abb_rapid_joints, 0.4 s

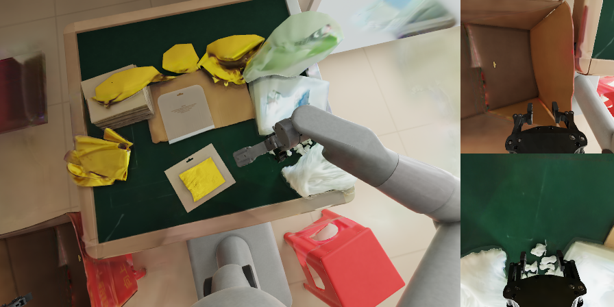R joints 59 58 -74 -103 -12 33 79, 386 -239 49, 3 1 -100, 98 20 3, 54. L joints -54 117 88 -91 -70 47 -48, 144 562 92, 15 -27 -95, 11 -95 28, 35. Camera 284 -70 703, 19 -4 -98, -24 -97 -1
T_ROB_R: MoveAbsJ [58.6,58.3,-73.8,-103.3,-11.9,33.2,79.4], vmax, fine, tool0;
T_ROB_R: g_MoveTo 54.3;
T_ROB_L: MoveAbsJ [-54.3,117.4,88.4,-91.4,-70.4,46.6,-48.0], vmax, fine, tool0;
T_ROB_L: g_MoveTo 35.4;

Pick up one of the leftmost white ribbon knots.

T_ROB_R: MoveAbsJ [64.6,59.1,-81.0,-102.4,-7.6,33.2,77.6], vmax, fine, tool0;
T_ROB_L: MoveAbsJ [-54.3,117.4,88.3,-91.4,-70.5,46.7,-47.9], vmax, fine, tool0;
T_ROB_L: g_MoveTo 35.8;
